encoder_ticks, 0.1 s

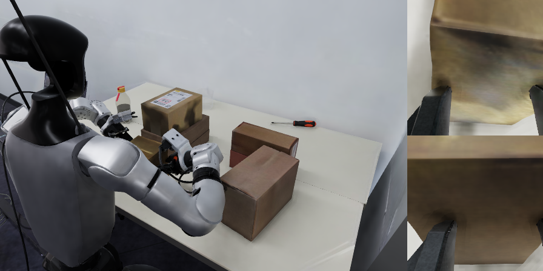R joints -26 -49 21 -14 26 22 67, 233 -50 102, -4 87 -49, 100 5 2, 42. L joints -39 68 -36 -13 -49 28 -60, 230 72 103, -8 -84 -54, -97 -5 22, 43. Camera -273 -499 595, 73 46 -51, 53 -85 1
1753,1486,2284,1885,2347,2298,2816,42,1603,2823,1636,1905,1495,2362,1362,43

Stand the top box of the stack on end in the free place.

1758,1490,2284,1882,2353,2303,2816,42,1603,2818,1634,1905,1491,2359,1352,42
